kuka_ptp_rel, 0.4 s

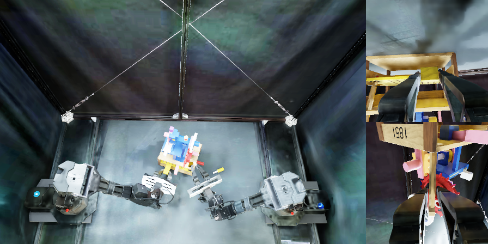R joints 13 20 38 80 -82 146, 122 -61 155, 90 44 -4, -45 89 -4, 11. L joints -4 18 29 62 51 59, 124 64 49, 67 -22 -71, 31 95 0, 24. Camera -214 21 1231, 45 -3 -89, 0 -100 3

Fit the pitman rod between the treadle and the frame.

R: PTP_REL {A1 -5.66, A2 -8.05, A3 14.54, A4 -22.29, A5 9.86, A6 7.29}
R: GRIP(25.3)
L: GRIP(12.6)
